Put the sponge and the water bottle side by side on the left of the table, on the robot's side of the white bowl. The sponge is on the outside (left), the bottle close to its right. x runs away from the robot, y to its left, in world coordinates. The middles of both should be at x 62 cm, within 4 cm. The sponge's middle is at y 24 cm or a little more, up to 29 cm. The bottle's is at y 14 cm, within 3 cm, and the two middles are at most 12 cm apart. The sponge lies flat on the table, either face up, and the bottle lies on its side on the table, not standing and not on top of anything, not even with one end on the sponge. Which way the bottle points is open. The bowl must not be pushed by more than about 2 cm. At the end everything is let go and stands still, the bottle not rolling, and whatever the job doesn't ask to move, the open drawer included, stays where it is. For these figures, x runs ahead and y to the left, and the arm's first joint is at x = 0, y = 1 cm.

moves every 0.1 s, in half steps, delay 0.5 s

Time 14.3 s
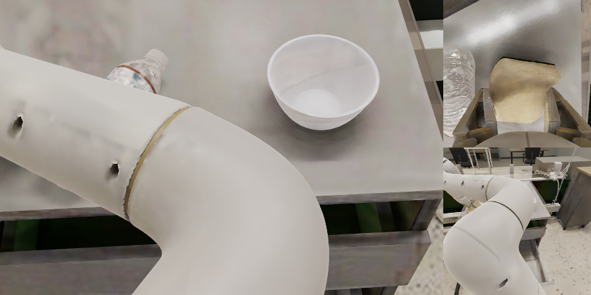C554 R442657375513594531595498468075e494597281

hold
hold
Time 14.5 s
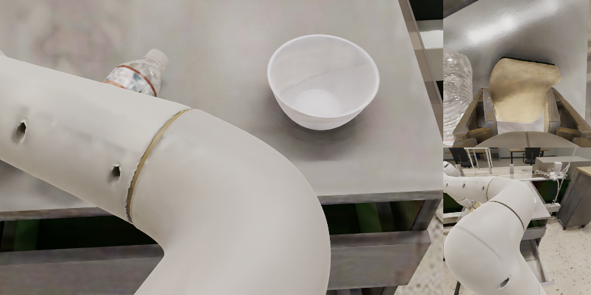C554 R442660375513594531595498468075e495597282

hold
R500500500500500500523
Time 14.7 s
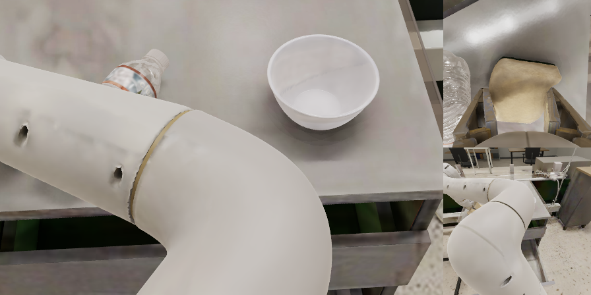C554 R442661375513594531595497469075e495597282

R500500500500500500523
R500500500500500500519
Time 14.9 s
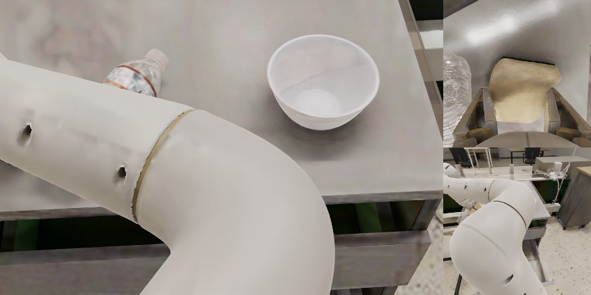C554 R442661375513594531595497468075e496597283

hold
hold
hold
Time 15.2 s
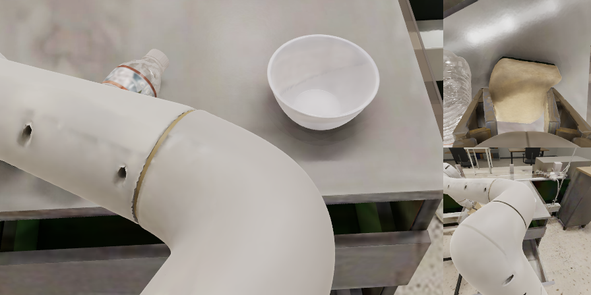C554 R442661375513594531595497468077e496597283

hold
R500478496
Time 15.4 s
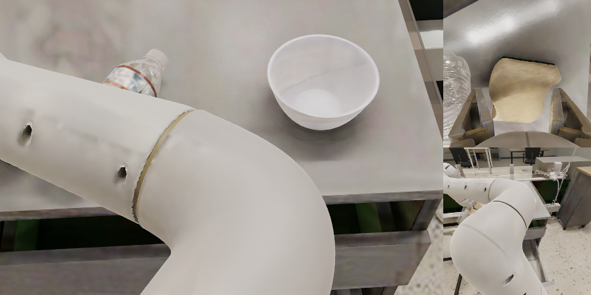C554 R442661375513594531595497468096e496597283

R499456490
R496424482
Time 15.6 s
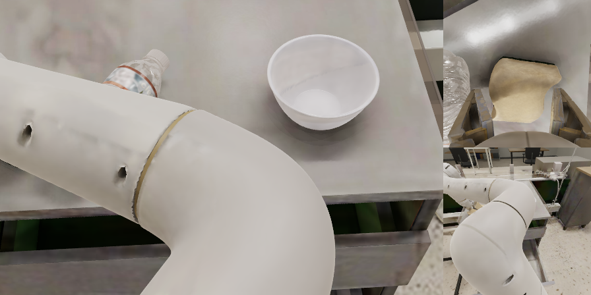C554 R442661375513594531595497468097e496597283

R498402474
R537406463502494504500
R576422453500490502500
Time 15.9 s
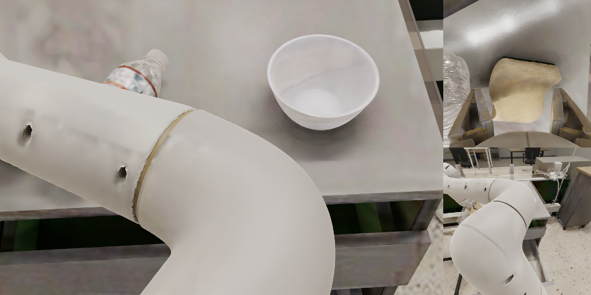C554 R442660374513594531595497468097e496597282

R610440450500488502500
R614460452502484502500
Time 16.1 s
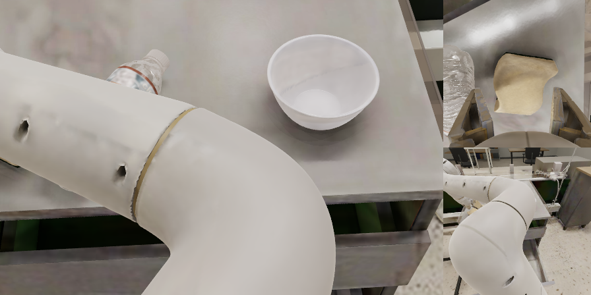C554 R442655373514594531595497468097e496597282

R624472451502484502500
R628478451500482502500
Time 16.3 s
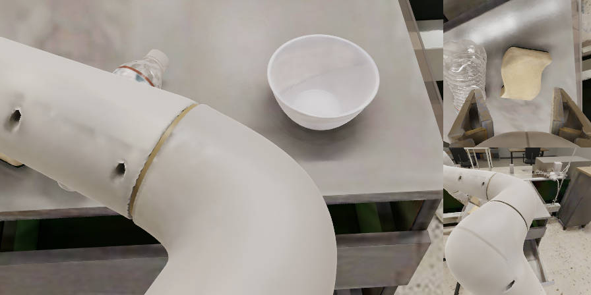C554 R444644369513594531595497470097e500594278

R628484453500480502500
R627488455502482502500
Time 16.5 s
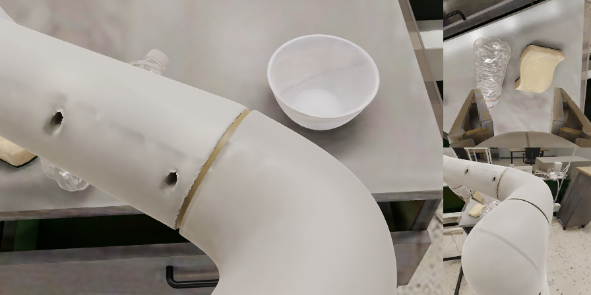C554 R452639365512594531596497473097e507592275

R628490453500484502500
R630490451500484502500
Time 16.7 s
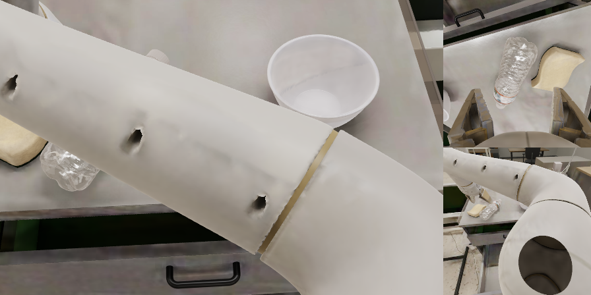C554 R464636360510594532598497480097e519590268

R621490457500488502500
R609490460500492502500
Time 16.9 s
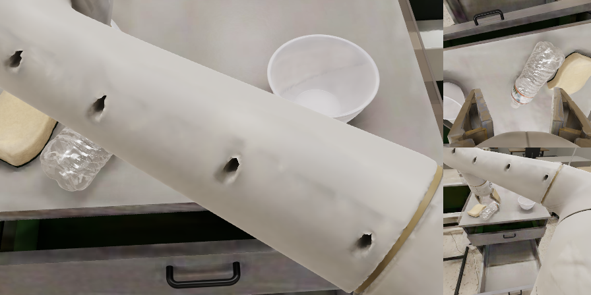C554 R477634356507594533599497487097e530589261

R586494468
R572496476502500502500
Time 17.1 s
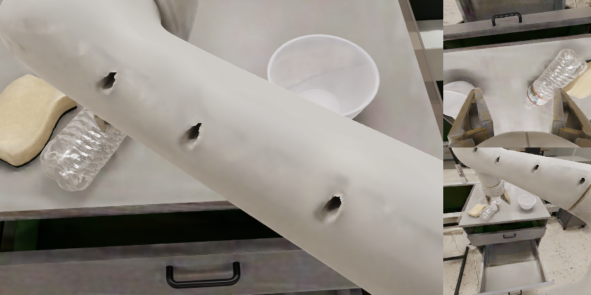C554 R489634351505594533600497495097e540589252

R537498487e509498469
R514498495e499496484
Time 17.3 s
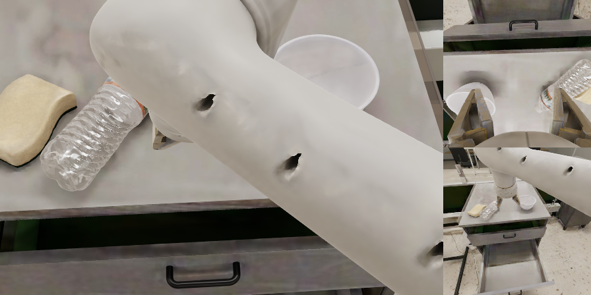C554 R502633346503594533600497502097e548589244

hold
hold
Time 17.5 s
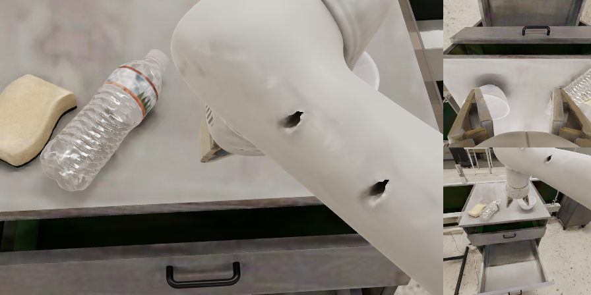C554 R512632343502594533600497504097e553590238

hold
hold
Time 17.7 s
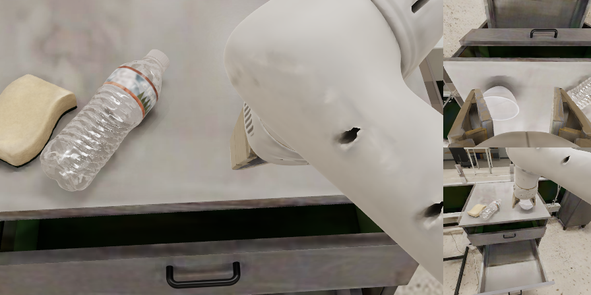C554 R518631341501594534600497505097e556590234

hold
hold
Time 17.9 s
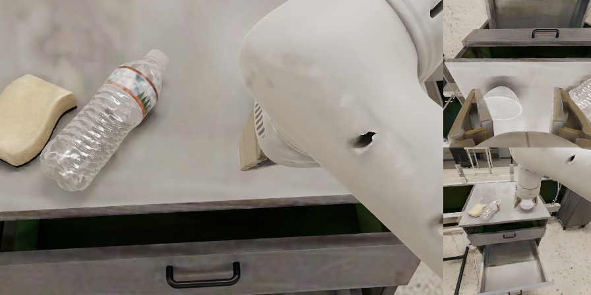C554 R519631340501594534600497504097e556590232

hold
hold
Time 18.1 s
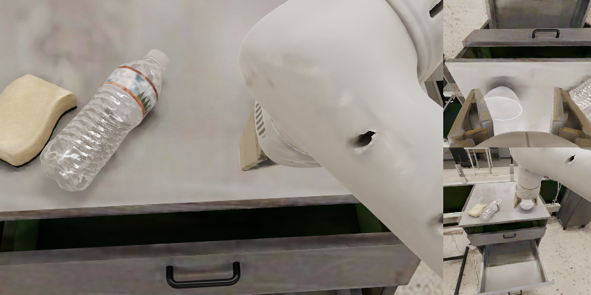C554 R519631340501594534600497504097e556590232

hold
hold
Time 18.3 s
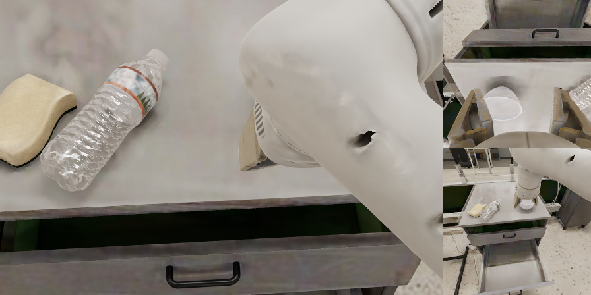C554 R519631340501594534600497504097e556590232

hold
hold
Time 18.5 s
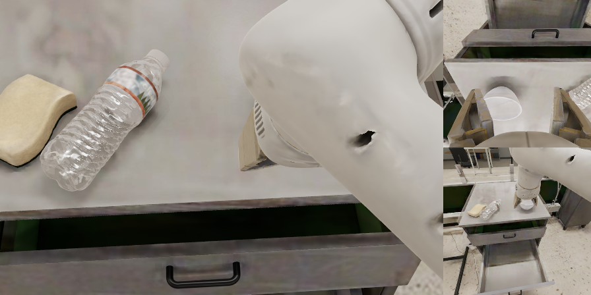C554 R519631340501594534600497504097e556590232

hold
hold
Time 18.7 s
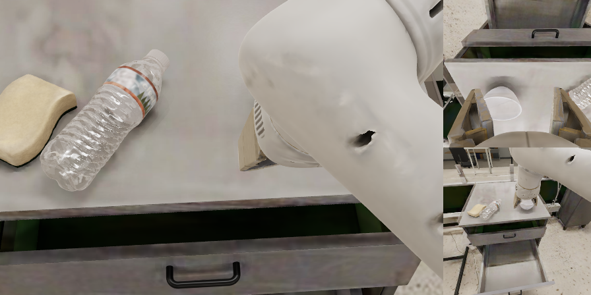C554 R519631340501594534600497504097e556590232

done
